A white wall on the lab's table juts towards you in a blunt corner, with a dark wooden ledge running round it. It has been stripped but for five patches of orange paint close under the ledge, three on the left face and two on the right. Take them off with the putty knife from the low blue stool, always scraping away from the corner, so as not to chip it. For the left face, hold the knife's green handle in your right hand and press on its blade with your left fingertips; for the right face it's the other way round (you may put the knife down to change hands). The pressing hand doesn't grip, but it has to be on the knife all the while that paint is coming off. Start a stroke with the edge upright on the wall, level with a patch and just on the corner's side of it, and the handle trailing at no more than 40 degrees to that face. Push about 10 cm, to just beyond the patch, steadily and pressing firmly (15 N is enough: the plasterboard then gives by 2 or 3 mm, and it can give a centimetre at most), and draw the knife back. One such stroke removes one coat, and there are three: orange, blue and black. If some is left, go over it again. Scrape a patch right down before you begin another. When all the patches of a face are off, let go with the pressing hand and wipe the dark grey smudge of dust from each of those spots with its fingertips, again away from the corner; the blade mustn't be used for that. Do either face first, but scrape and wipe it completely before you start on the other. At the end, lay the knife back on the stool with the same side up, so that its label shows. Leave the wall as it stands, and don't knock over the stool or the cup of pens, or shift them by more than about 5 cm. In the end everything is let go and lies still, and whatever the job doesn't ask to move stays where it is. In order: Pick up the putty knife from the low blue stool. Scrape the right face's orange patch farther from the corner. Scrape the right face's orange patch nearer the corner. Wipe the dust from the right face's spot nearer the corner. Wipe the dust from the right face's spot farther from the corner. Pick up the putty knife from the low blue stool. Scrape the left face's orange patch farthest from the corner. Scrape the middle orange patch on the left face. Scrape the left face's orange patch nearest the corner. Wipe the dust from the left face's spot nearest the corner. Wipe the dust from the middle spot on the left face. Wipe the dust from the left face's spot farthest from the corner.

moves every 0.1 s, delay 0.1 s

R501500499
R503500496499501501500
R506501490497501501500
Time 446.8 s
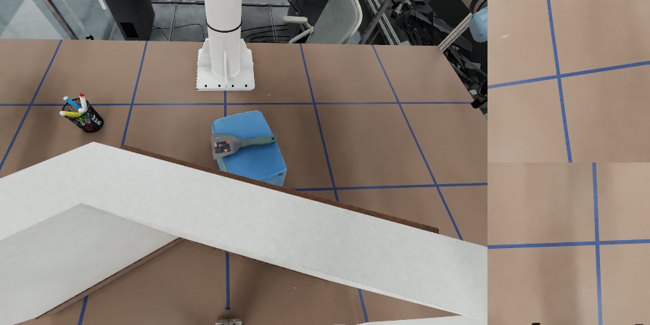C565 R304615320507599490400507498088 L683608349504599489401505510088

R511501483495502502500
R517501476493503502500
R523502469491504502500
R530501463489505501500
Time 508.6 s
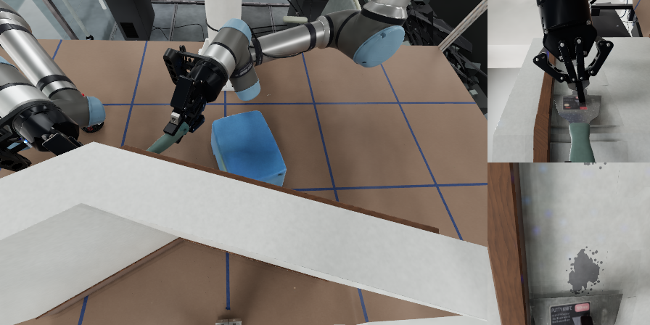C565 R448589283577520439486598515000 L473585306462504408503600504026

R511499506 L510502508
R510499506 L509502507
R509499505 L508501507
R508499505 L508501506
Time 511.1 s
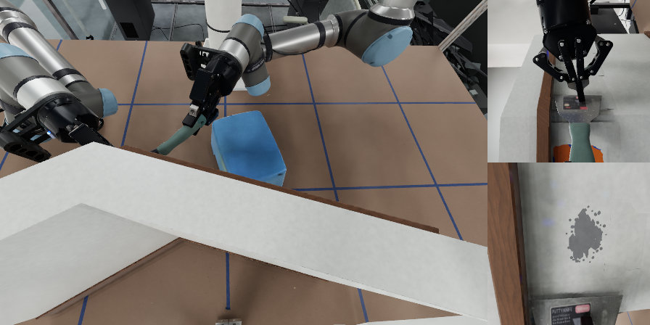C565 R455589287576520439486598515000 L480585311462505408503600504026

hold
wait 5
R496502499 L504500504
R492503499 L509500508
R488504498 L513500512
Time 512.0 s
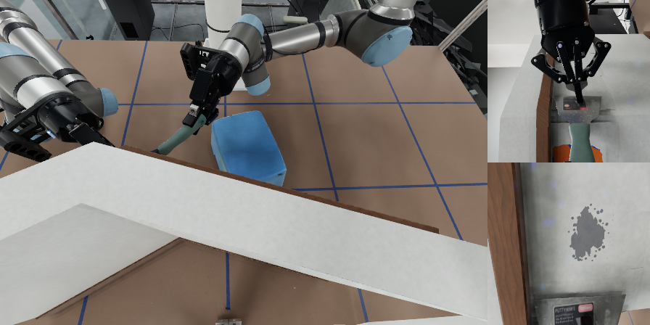C565 R456588287577520439486598515000 L480585311462505408503600504026

R484506497 L516500514
R485505493 L518500515
R487504489 L518500516
R490503485 L519500517
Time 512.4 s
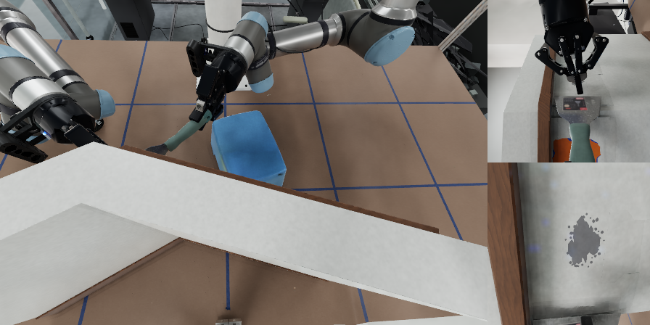C565 R453589287577520439486598514000 L484585314462505408503600504026

R492502482 L518500517
R495501484 L518502516502499502490
R496501485 L518504516503499504490
R497501488 L519506515505499506490
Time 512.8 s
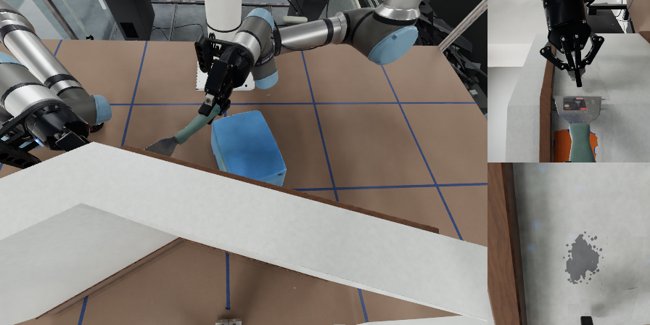C565 R451589283577520439486598515000 L488586319462505408503600504026

R497501489 L518507514505499507490
R497501491 L517510513507499509490
R498501492 L516513512509499511490
R498501493 L516515511511499513490
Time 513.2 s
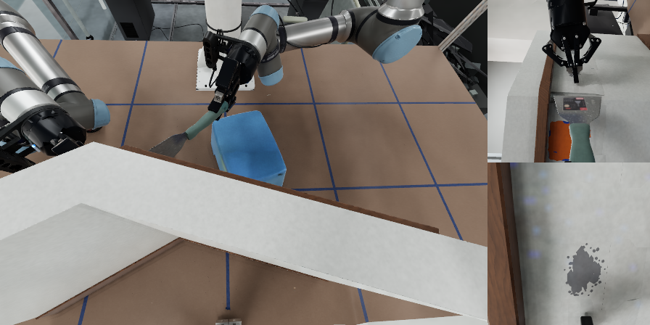C565 R451590281577520439486598515000 L492587322462507408497600509026

R498500495 L513513509510499512490
R498500495 L512514509510499513490
R498500494 L512515509511499513490
R498500494 L513516509512499514490
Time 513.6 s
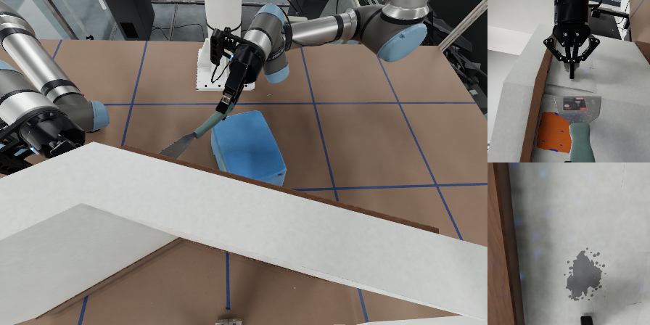C565 R451590280577520439486598515000 L495590324462510408488598516026

R498500494 L511514508510499512490
R493500492 L512514508510499512490
R488500490 L513514508511499513490
R484500489 L514516509512499514490
